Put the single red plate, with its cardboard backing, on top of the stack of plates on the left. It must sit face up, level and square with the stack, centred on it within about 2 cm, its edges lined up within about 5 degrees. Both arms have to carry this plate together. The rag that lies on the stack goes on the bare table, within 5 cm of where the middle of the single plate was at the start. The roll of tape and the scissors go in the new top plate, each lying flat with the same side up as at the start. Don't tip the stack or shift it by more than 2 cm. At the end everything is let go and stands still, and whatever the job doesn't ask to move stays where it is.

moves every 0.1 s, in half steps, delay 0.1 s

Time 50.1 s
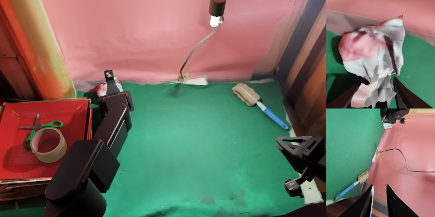C556 R570679348438539568466409522020e644638255 L458726409483579558596500529044e448665311

hold
L502500500500500500495
L502500500500500500495
L500500500500500500492
L498500500500498502495
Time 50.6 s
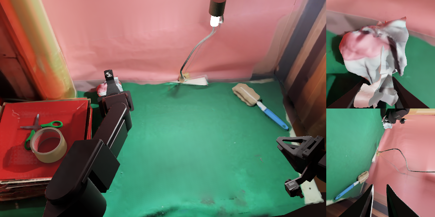C556 R570679348438539568466409522020e644638255 L458726409483579558596500529038e448665311

hold
hold
hold
hold
L500500500500500500495
L500500500500500500495
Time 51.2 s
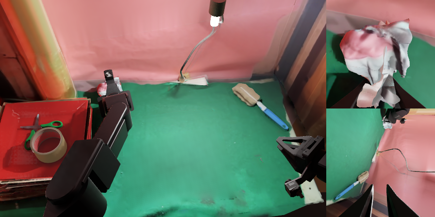C556 R570679348438539568466409522020e644638255 L458726409482579558596500529033e449665311

L498500500500500500492
L498502500500500500494
hold
hold
hold
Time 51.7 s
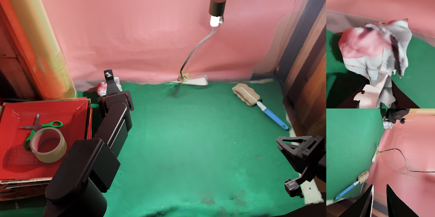C556 R570679348438539568466409522020e644638255 L458726409482579558596500529026e449665311

hold
L498502500500500500495
L498500500500500500495
L498500500500500500492
L500502500500500500493
L502500500500500500495
L498502500500500500495
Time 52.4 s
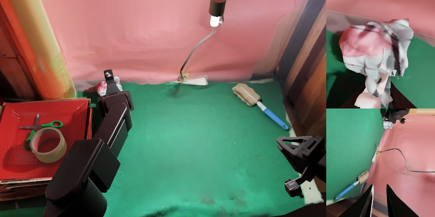C556 R570679348438539568466409522020e644638255 L458726409482579558596500529021e449665311

L500500500500500500495
L500500500500500500506
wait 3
L502496496
L505490495
L519476490
L522466487
L537462478504510500500
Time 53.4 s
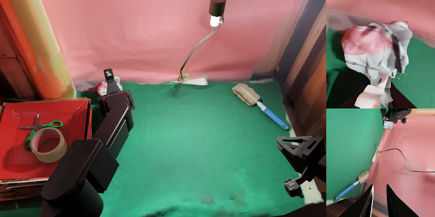C556 R570679348438539568466409522020e644638255 L459722407481580557595499532021e446665310

L551464466502514502500
L571476450502522500500
L582486440502526500500
L592498427502528500500
L594500423502530500500
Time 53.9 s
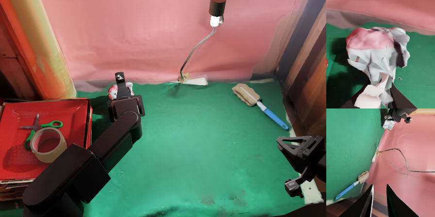C556 R570679348438539568466409522020e644638255 L470716397487579559598500522021e436667308

L599502419500532500500
L592498421502530500500
L589498418502530500500
L587502416500530500500
L587504416500530500500
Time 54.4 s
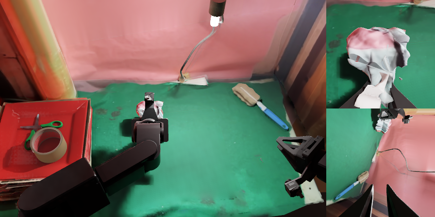C556 R570679348438539568466409522020e644638255 L491716379500579561600500500021e434671306

L587504416500528500500
L591504415500528500500
L595502413500530498500
L593500419500530498500
L580500427500524500500
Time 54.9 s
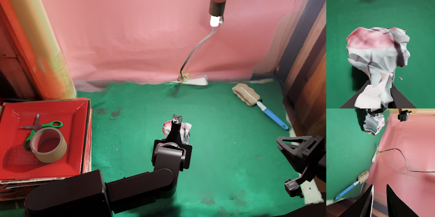C556 R570679348438539568466409522020e644638255 L509716361512579560598500480021e437673306

L555500448500516500500
L543500461500514500500
L521502476500508500500
L512502485
L509502489
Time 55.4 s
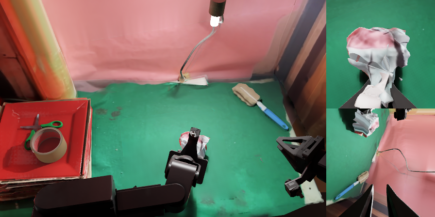C556 R570679348438539568466409522020e644638255 L518716353518579559596500471021e441673307

L509502489
L509502489
L509502489
L507502491
L507500495
L504500499
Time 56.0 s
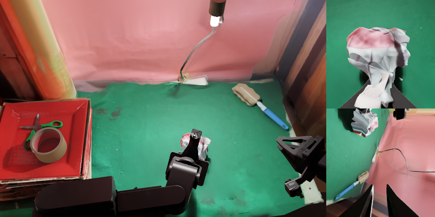C556 R570679348438539568466409522020e644638255 L519716352518579558595500469021e441674307

hold
hold
hold
L498510500
L498518500
L496532500
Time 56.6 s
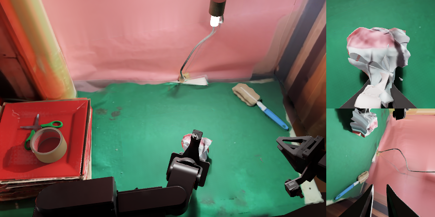C556 R570679348438539568466409522020e644638255 L520717351519579558595500469021e441674307

L496538503
L493534507
L491526507
L493512507500498500514
L493508505500498500509
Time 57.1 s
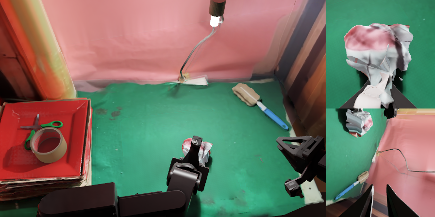C556 R570679348438539568466409522020e644638255 L520723350520579558595500468024e442679305

L491504507
L491500509
L491500509
L491500509
L493500509500498500530
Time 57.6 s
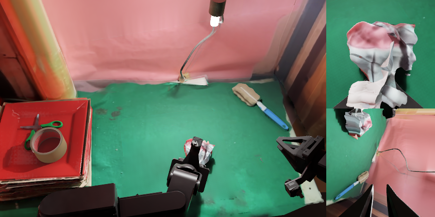C556 R570679348438539568466409522020e644638255 L520724350520579558595500468031e442679305

L495498505500498500530
L498500504500498500517
hold
hold
hold
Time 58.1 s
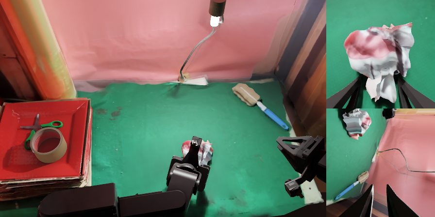C556 R570679348438539568466409522020e644638255 L520724351519579558595500469059e442679305

hold
L500500500500500500531
L500498500500500500531
L500498500500500500517
hold
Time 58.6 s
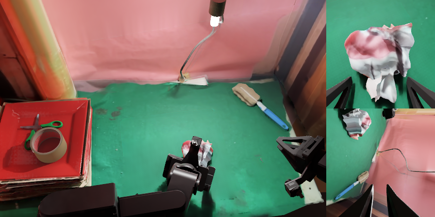C556 R570679348438539568466409522020e644638255 L520724351519579558595500469088e442679305

hold
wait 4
L497490492
L496480483
L492454465
L485432456
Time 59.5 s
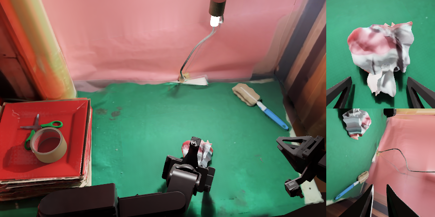C556 R570679348438539568466409522020e644638255 L519722349518580557596499471089e441677305

L470420450502504502500
L458420446500502502500
L437414452500500502500
L425416454496498501500
L412428461496496503500
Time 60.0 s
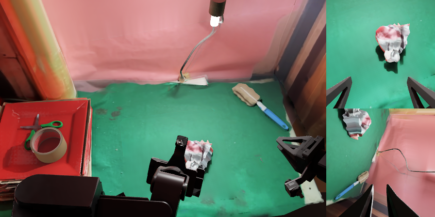C556 R570679348438539568466409522020e644638255 L507703338515582556597499475089e431663307

L406440464496494503500
L391466468494492501500
L384484476496492501500
L376496477494488501500
L380498477494488499500
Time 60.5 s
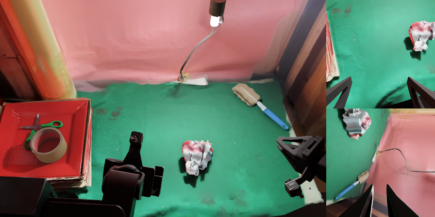C556 R570679348438539568466409522020e644638255 L480693333508584553599501484089e409650299

L380500479494488497500
L376502479492488499500
L375500481492488499500e404486395
L375496483494486499500e415480391
L373492484498484502500
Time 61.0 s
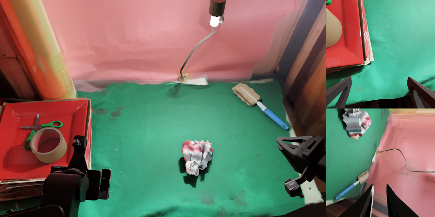C556 R570679348438539568466409522020e644638255 L449694328503588547600500494089e384649276

L375494487498484500500
L377504487494484499500
L376500491494482499500
L406498494498486502500
L434500496498488502500
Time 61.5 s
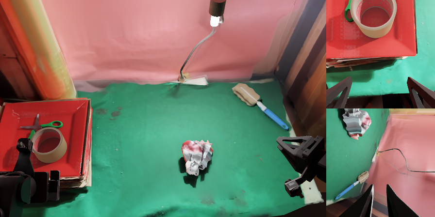C556 R570679348438539568466409522020e644638255 L421692325498590544600500504089e371646252

L472504497
L490502499
L494502499
L494502499
L494502497
L494502497
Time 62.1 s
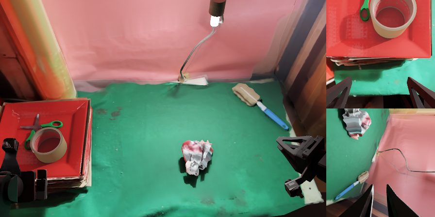C556 R570679348438539568466409522020e644638255 L416693325496590543600500507089e369645248

hold
hold
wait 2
L500510502
L500520504
L497542508
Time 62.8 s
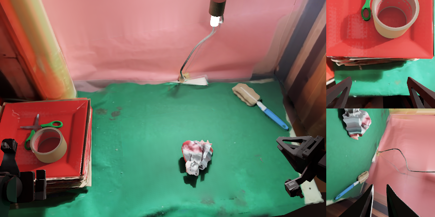C556 R570679348438539568466409522020e644638255 L415694325496590544600500508089e369646247

L497560512
L496566516
L502560518
L507542523
L505530521
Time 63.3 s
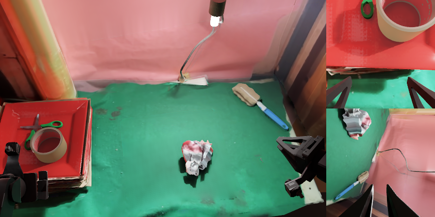C556 R570679348438539568466409522020e644638255 L412704329496589545600500509089e370650249

L505516521
L506512519
L508508517
L506508519
L506508513
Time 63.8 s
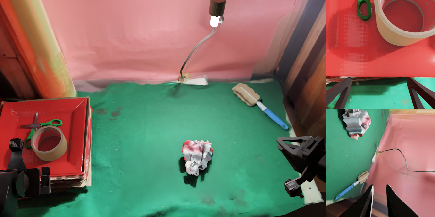C556 R570679348438539568466409522020e644638255 L412707333496590543600500509089e371651252

L505506511
L505504509
L507504507
L507502507
L507502507
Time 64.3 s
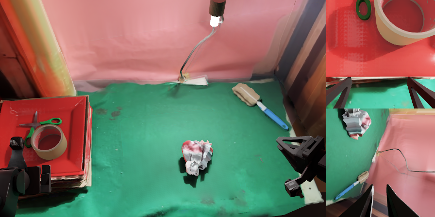C556 R570679348438539568466409522020e644638255 L412707334496590543600500509089e371652253

L507502507
L507502505
L504500500
L504500500
hold
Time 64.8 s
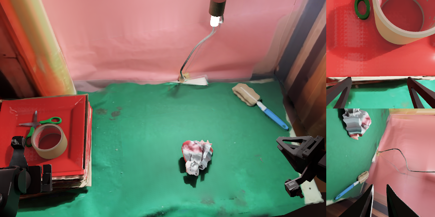C556 R570679348438539568466409522020e644638255 L412708334496590542600500509089e371652253

L504500500
L504500500
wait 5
L503496492
L504494486
L504478466504500500500
L502464450506500501500
L498442435510500501500
L494428433516498502500
L502420438518500500500
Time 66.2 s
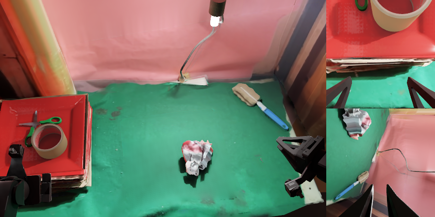C556 R570679348438539568466409522020e644638255 L414702326496588546600500508089e369649248

L504424438518502500500
L502442454514500502500
L498460464508498501500
L498478482
L493486489
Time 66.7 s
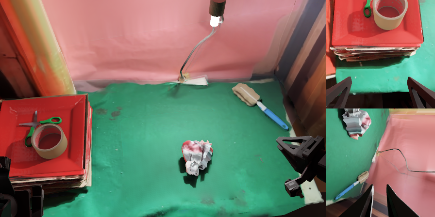C556 R570679348438539568466409522020e644638255 L416689317496583556600500507089e367644237

L489492491
L489492491
L489492491
L489492491
L493496493
L498498498
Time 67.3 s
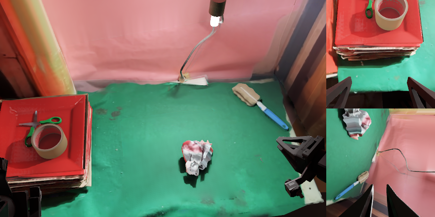C556 R570679348438539568466409522020e644638255 L415688316496582557600500508089e367644236

hold
hold
hold
hold
hold
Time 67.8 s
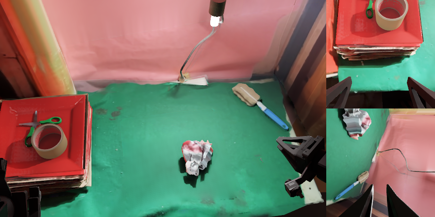C556 R570679348438539568466409522020e644638255 L415688316496582557600500508089e367644236

hold
hold
hold
hold
hold
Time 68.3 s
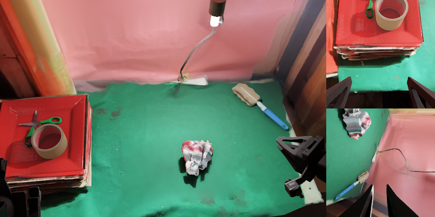C556 R570679348438539568466409522020e644638255 L415688316496582557600500508089e367644236

hold
hold
hold
hold
hold
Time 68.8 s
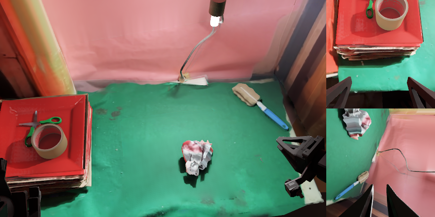C556 R570679348438539568466409522020e644638255 L415688316496582557600500508089e367644236

done
